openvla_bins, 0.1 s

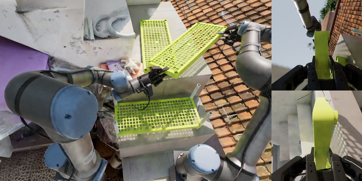R 533 -349 1006, -91 -15 39, 20 67 72, 32. L 171 -107 881, 90 -42 14, 20 67 72, 32. Camera 1019, 0 -57 -82

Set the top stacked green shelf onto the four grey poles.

128 128 128 128 128 128 1 128 128 128 128 128 128 18
